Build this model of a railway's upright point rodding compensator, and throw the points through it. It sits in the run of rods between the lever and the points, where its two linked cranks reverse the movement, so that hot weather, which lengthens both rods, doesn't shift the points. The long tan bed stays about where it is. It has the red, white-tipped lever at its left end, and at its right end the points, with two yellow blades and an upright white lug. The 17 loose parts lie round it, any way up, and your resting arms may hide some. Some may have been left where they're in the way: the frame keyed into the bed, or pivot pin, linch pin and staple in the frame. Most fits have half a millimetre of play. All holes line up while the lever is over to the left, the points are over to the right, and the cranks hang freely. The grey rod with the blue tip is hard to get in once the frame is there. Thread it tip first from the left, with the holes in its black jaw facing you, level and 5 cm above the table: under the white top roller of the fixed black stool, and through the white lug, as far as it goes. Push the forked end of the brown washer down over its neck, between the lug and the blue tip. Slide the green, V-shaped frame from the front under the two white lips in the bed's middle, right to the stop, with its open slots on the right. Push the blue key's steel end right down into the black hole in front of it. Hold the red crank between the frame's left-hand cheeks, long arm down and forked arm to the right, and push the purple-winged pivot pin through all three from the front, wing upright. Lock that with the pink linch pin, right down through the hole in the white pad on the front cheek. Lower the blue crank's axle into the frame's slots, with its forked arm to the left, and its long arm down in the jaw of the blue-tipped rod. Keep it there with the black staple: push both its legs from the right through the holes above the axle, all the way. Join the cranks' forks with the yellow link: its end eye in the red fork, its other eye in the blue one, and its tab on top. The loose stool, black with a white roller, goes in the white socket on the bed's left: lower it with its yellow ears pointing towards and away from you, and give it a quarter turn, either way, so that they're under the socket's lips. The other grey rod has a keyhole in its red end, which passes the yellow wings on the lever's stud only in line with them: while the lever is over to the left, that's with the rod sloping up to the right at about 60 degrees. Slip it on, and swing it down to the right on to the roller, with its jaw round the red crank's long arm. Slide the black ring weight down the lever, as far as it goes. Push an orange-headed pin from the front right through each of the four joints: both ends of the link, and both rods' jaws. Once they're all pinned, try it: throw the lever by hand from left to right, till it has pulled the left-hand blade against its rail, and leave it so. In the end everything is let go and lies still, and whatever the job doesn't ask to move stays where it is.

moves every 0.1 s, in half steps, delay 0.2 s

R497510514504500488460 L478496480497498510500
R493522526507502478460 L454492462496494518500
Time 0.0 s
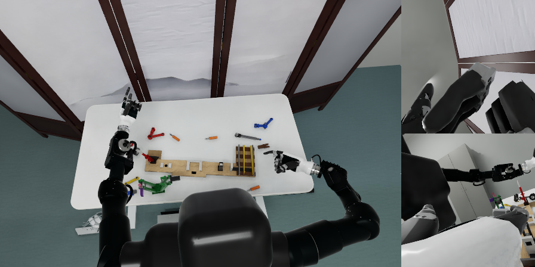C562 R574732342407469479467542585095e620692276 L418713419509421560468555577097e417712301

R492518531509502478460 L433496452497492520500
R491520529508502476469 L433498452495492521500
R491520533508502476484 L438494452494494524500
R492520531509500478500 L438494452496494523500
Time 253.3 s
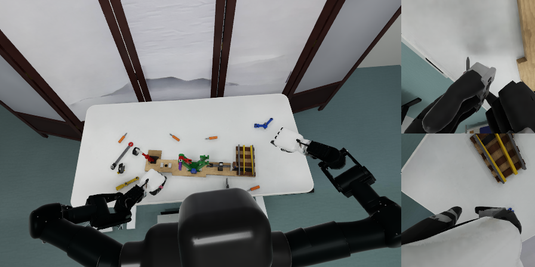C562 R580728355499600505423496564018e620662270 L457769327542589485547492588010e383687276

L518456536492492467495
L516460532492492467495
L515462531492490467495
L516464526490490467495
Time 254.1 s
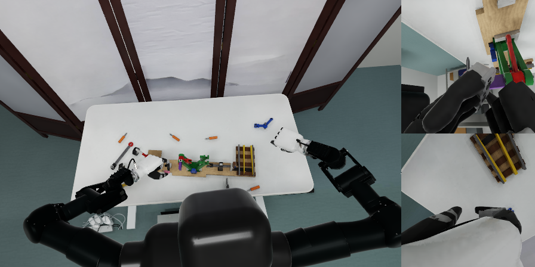C562 R580728355499600505423496564018e620662270 L464752338580558483531486594010e383686275

L520476518489492466495
L517478517490492467495
L519480517489492466495
L519484517488492466495
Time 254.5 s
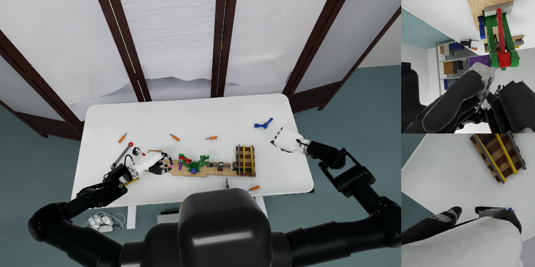C562 R580728355499600505423496564018e620662270 L468745342592535484522486597010e384690276

L519486517488492466495
L519486517489492466495
L518488515489492466495
L517492513489494470495
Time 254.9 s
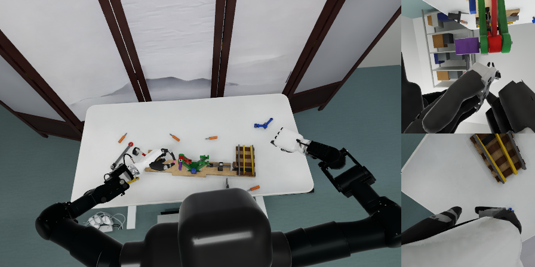C562 R580728355499600505423496564018e620662270 L471740347599506489512490599010e385696278

L514496510491494476495
L512496509493496481495
L508500505495498487495
L507500508494496485495e509530497
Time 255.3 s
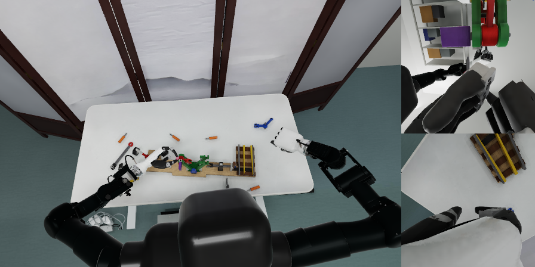C562 R580728355499600505423496564018e620662270 L473738349599487493506495600010e388702278

L509500512493494481495
L510506509492494477495
L508502505494498485495
L504504501
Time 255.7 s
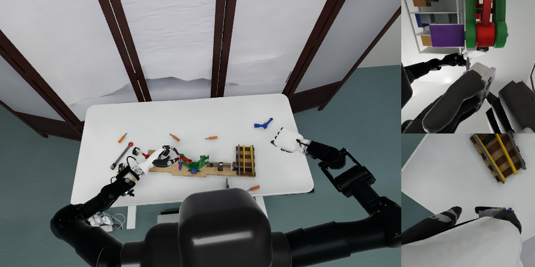C562 R580728355499600505423496564018e620662270 L474737351597476497503497600010e389707278

Le502510495
hold
L502504499
hold
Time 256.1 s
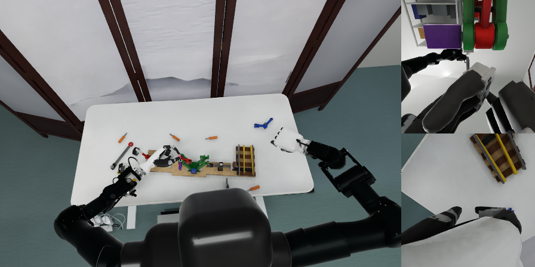C562 R580728355499600505423496564018e620662270 L475738351596472498502499600010e391710278

hold
hold
hold
hold
L500506500
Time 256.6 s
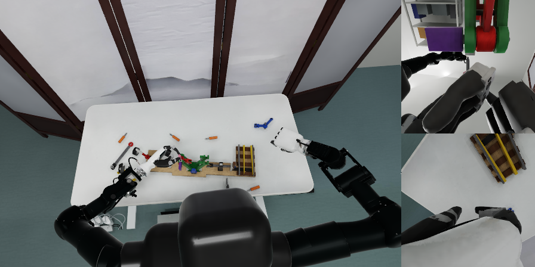C562 R580728355499600505423496564018e620662270 L475738351596472498502499600010e391710278

L498510501
L500508500
L502504499
hold
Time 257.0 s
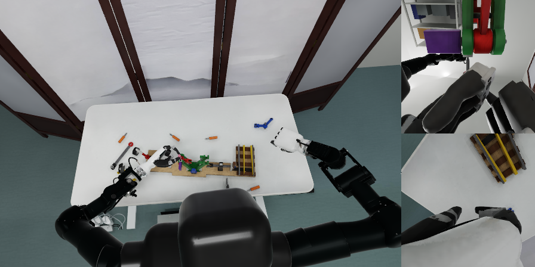C562 R580728355499600505423496564018e620662270 L475739352596472498502499600010e391710278

hold
L501506497
L501512496
L501510497
L500504500
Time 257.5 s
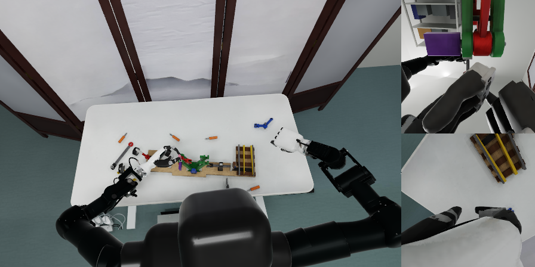C562 R580728355499600505423496564018e620662270 L475740352596472498502499600010e391711278

hold
hold
L500504500
L500510500
L501508497
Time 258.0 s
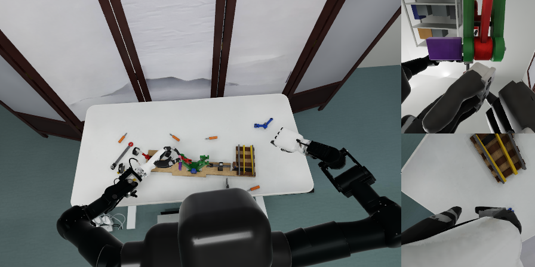C562 R580728355499600505423496564018e620662270 L475740352596472498502499600010e392712278

L501504497
hold
hold
L502506499
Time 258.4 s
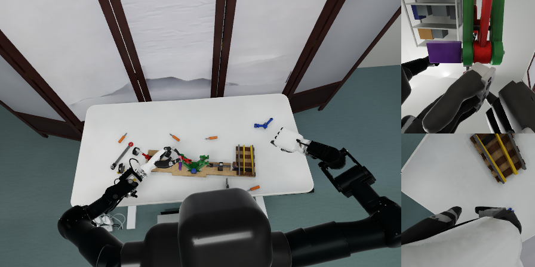C562 R580728355499600505423496564019e620662270 L475741352596472498502499600010e392712278

L502512499
L500510500
hold
hold
hold
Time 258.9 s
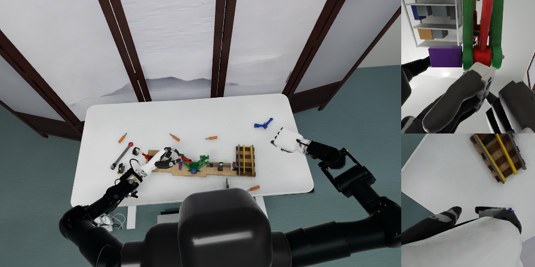C562 R580728355499600505423496564019e620662270 L475743352596472498502499600010e393713278

L499506498
L499510498
L500508500
hold
hold
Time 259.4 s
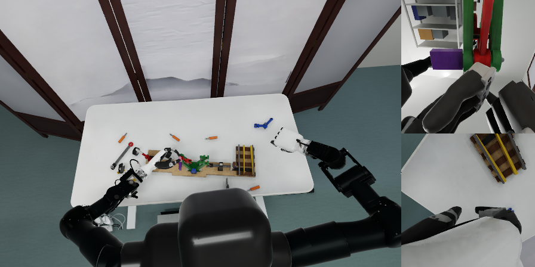C562 R580728355499600505423496564019e620662270 L475744351596472498502499600010e393713279

hold
L500506500
L500512500
L500510500
L502504499
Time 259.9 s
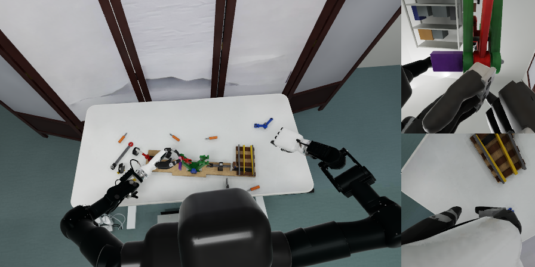C562 R580728355499600505423496564019e620662270 L475745352596472498502499600010e393714279

L499504498e501510491
L499504498e501510491
L499506498
L502504499
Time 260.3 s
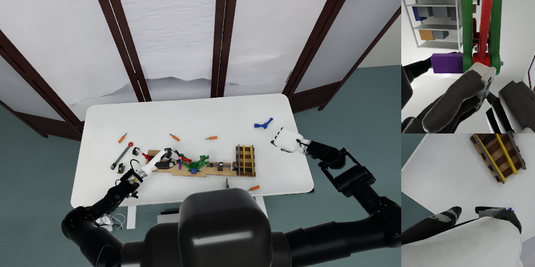C562 R580728355499600505423496564019e620662270 L475745352596472497502498600010e394715278

L502504499
L500504500
L500504500
L500504500
L500504500
L500504500
L500504500
L500504500
L499502498500500500521
L499500498500500500521
L499500498500500500510
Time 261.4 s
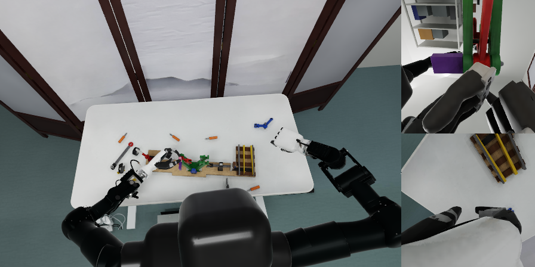C562 R580728355499600505423496564019e620662270 L475745352596471498502499600011e394715278

L501494502
L501494502
L499492503
L499494503
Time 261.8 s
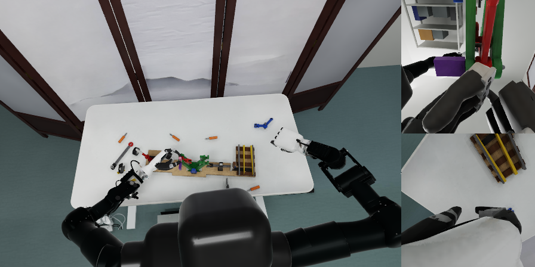C562 R580728355499600505423496564019e620662270 L475746351596472498502499600020e394715278

L500496500
hold
hold
hold
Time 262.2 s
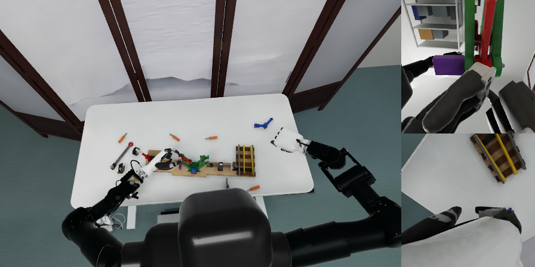C562 R580728355499600505423496564019e619662271 L475745351596471498502499600020e394715277

hold
R502518523506504493519 L498494501
R506538547510510488519 L498486501
R503552550510510486511 L499484503
R501538532505506490505 L499488503
R498540530505506490500 L499478503
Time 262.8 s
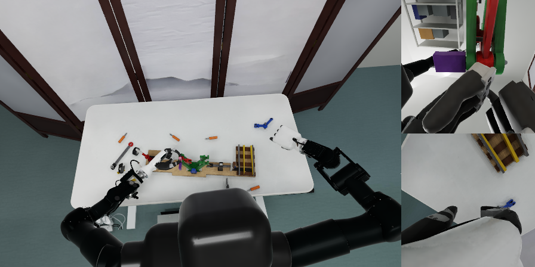C562 R581733364506599513428496569033e618663276 L475743351596471497502499600020e393715277

R506546545510510486500 L499466503e489494487
R503554548510510486500 L497460503e488494485
R499540532505506490500 L497482497
R496542531505506490500 L497494499
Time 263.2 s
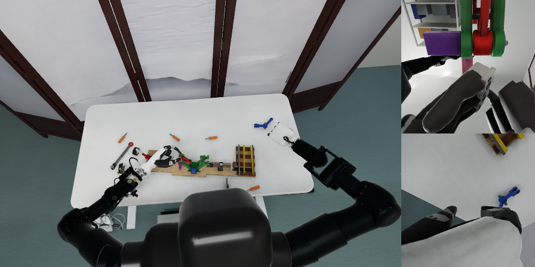C562 R582740371515597518432497573034e615664284 L475738352596471497502498600020e392713276

R504546545510510486500
R503556548509510484500
R498544530507506489500
R496544531507506489500
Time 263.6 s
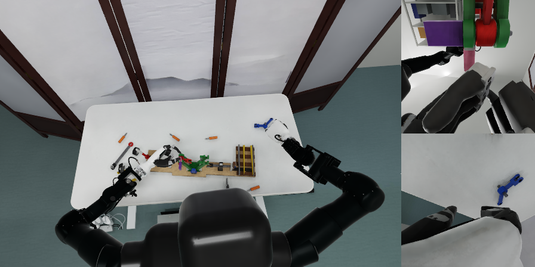C562 R583749382526593524438497578034e610670295 L475736351596471497502498600020e391713275

R504548545510510486500
R500554547510510486500
R495544532505506490500
R494538525504506492500 Le502510493
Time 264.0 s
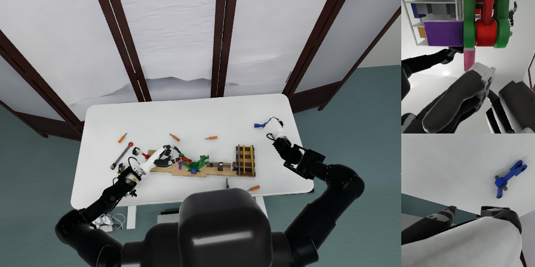C562 R584756389535589529442496582034e605676302 L475737351596471498502499600020e391713275

R498530529506506493500 Le504510492
R496530523504506494500 L502506495
R496526518504504494500 L503504497
R497522514502502495500e485534506
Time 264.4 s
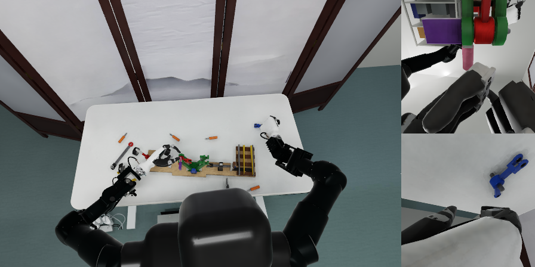C562 R585763396543585531447496585034e598684308 L475736351596471498502499600020e391714274

R496518512501502496500e491530503
R502520506501504496500
R500516506
R498512507501502497500
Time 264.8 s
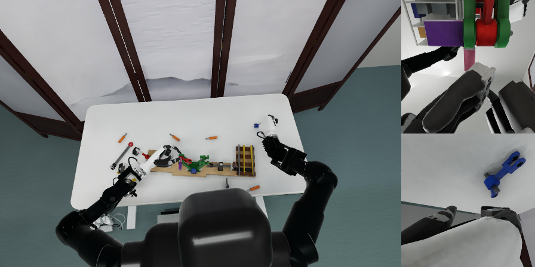C562 R584765399546583531449496586034e595689310 L475736351596471498502499600020e391714274

R499512509
R496512508502502499500
R497508503
R496504499
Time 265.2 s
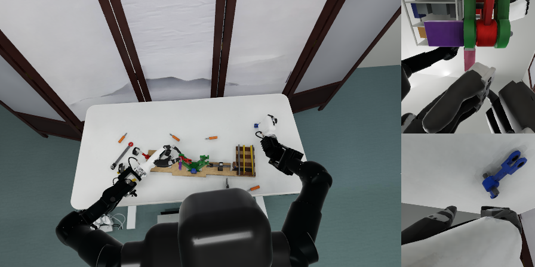C562 R585767401548582532450496586034e593692311 L475737351596471498502499600020e391714274

hold
hold
R486512514
R476524528
R467530531
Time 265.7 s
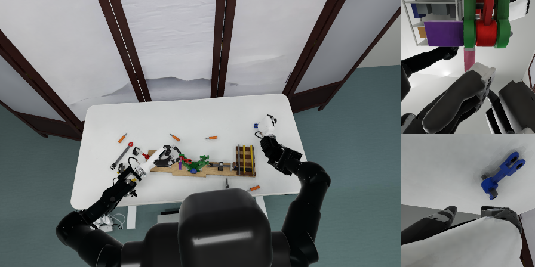C562 R584768402548582532450495587034e591693311 L475737351596471498502499600020e391714274

R467528527
R472522521
R487520511
R500520506
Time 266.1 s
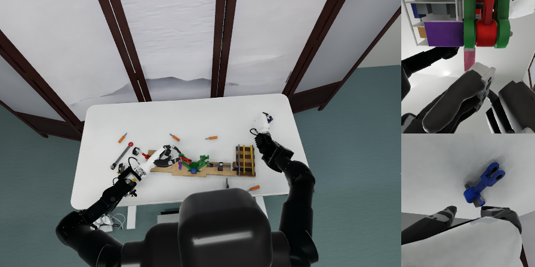C562 R579773409548582532450495587034e582700313 L475737351596471498502499600020e391714274

R508518504
R505516502
R503514501
R503514501
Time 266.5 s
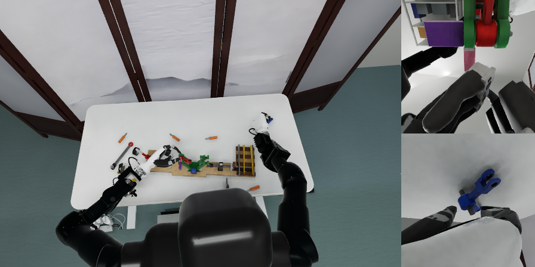C562 R580776410548582532450495587034e578705313 L475737351596471498502499600020e391714274

R505512502
R505512502
R503510501
R497508499
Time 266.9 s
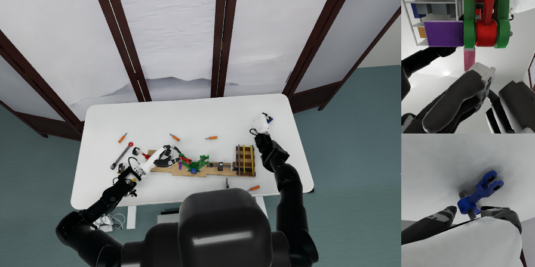C562 R582778411548582532450495587034e576708313 L475737351596471498502499600020e391714274

R497504499
hold
hold
R498500501500500500462
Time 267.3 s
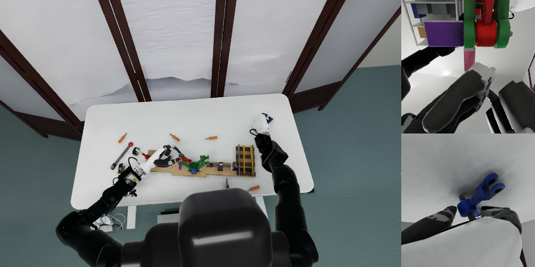C562 R582779411548582532450495587034e574709312 L475737351596471498502499600020e391714274

R498500501500500500462
R500500500500500500478
R500500500500500500478
R500500500500500500478
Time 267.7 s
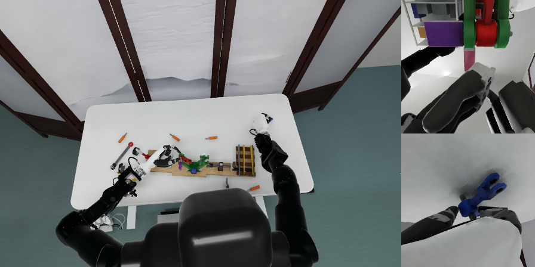C562 R581779411548582532450495587027e574709312 L475737351596471498502499600020e391714274

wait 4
R500484500
R500466500
R505450502
R510444505
R508464505
R507482506
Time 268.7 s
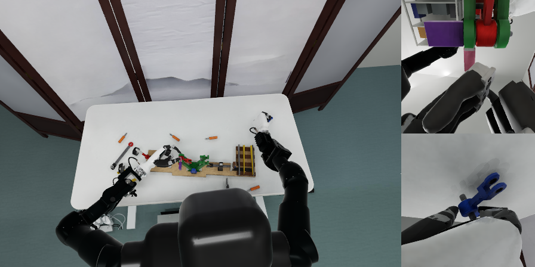C562 R581772410547582531450496587027e580702314 L475737351596471498502499600020e391714274

R503496501
hold
R503498501
hold
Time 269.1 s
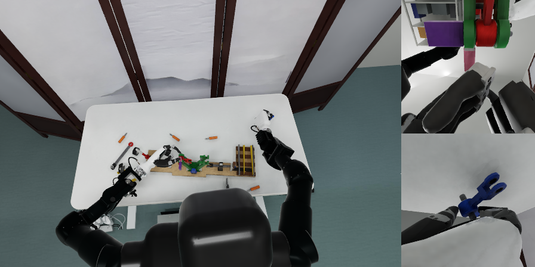C562 R581770410547582532450495587027e582699314 L475737351596471498502499600020e391714274

hold
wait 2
R477486485493500505490 L480492497503502509500
R455474470489500510490 L459486492506504517500
R447460471488500515490 L444480493508502523500
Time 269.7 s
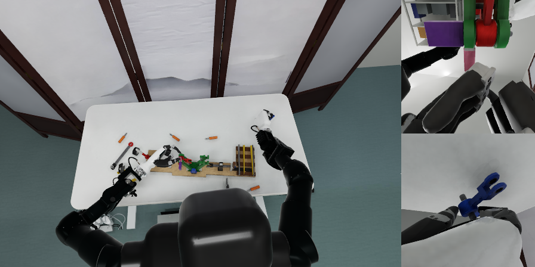C562 R581770409548582531450496587027e583698314 L475737351596472497503499600020e390713274

R468470482493500511490 L460486495506502517500
R465470481493500511490 L459488498506502515500
R454470468488502513490 L454488496507504519500
R445462467488500515490 L445484497510504522500
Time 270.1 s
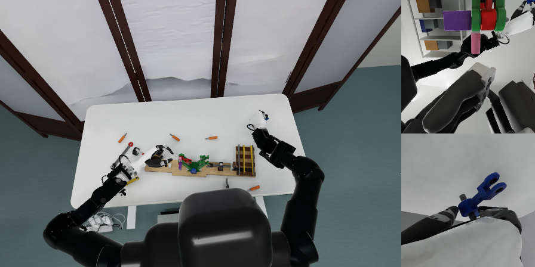C562 R572765404541588524450499587027e587690314 L467734349599484494505496600020e386706271

R463472480493500511490 L461486499508502516500
R465472479493500511490 L460488502506502515500
R453470470488500513490 L455490499507504519500
R445464467488500515490 L444488504510502522500
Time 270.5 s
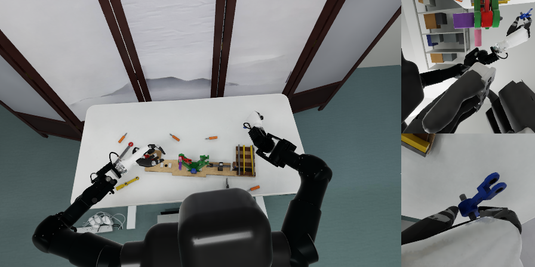C562 R563759398533593517451502587027e590684313 L458733348600497491509492599020e382699268

R462474478493500509490 L460488502507502514500
R464474477491498510490 L458490503506502515500
R451470471488500513490 L454492502508504521500
R443464468488500515490 L444488505510502522500
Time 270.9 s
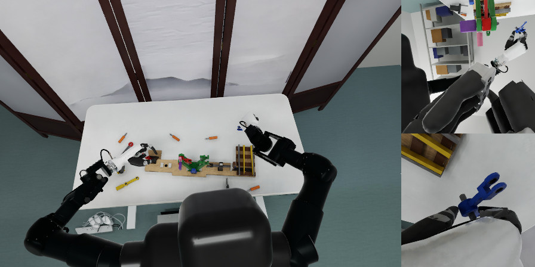C562 R554754392525596509451505587027e591679313 L450732348599510488513489599020e381693266

R462474478493500511490 L461488504507500514500
R462474478493500511490 L461490504506502515500
R452472469488500513490 L456492503507504519500
R443466466488498513490 L447490507510502522500
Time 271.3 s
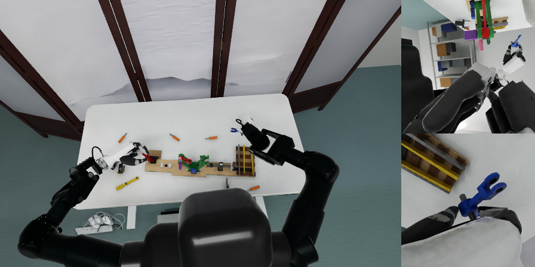C562 R545748386516599502451507587027e591676312 L442731348596523487516487598020e380689265

R462476478491498510490 L463492505506502515500
R459476477491500512490 L463490505506502515500
R450472467488500513490 L456492503509504518500e497496492
R443466466488498515490 L449490506509504520500e499496492
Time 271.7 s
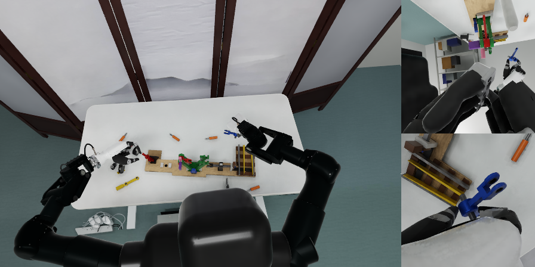C562 R536743381508599493450510586027e591673312 L434731348592536486521485597020e379686264

R459476477493500511490 L464500500503502514500
R461476476493500509490 L465498502506500515500
R450472467488498513490 L457494505507502519500
R441466466488498515490 L451492505508504521500
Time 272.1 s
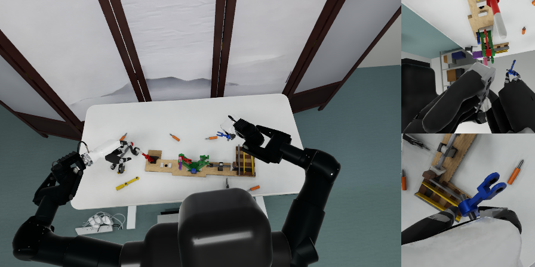C562 R528737375499599486450512586027e589672313 L426731348587547485525484595020e379685263

R459478477493500509490 L467492504507502514500
R459478475491498510490 L493494505498494501505
R450472467488498513490 L510496503490488491505
R443466466488500515490 L516494503489486487500
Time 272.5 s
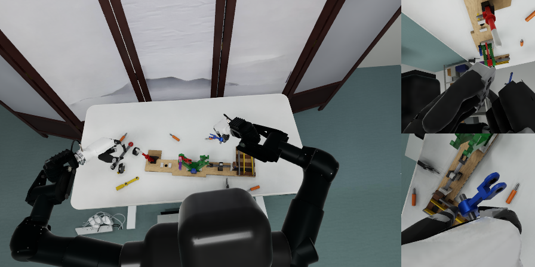C562 R519732369491597478449515584026e587670314 L419730349581557486527483595021e379683262

R459476477493500509490 L511496500492490490500
R459478475493498509490 L513498500490490491500
R450472467488500513490 L520498501488488490500
R445468465487500516490e479470501 L523496500487486488500
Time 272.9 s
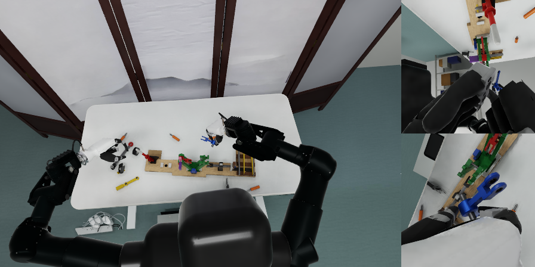C562 R510727363483594470447517583026e585669314 L421729350586549490518489598022e379683262

R461476476493498509490e482468498 L516496498492490490500
R481480494 L523498498490486489500
R494494500 L535498502483478483500
L545498501480478480500
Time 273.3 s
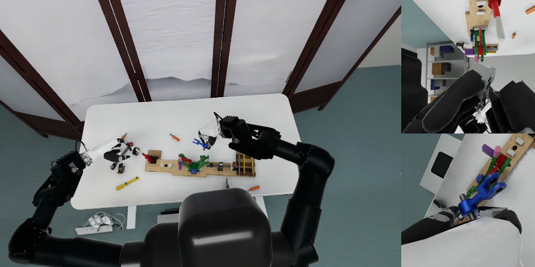C562 R501722358476590464446519582026e582665315 L426729351592540496505497600022e379683261

L545498501480478480500
Re496480495 L547496500482478479500
Re494478496 L549498499481478477500
R494490502 L551498500479478478500
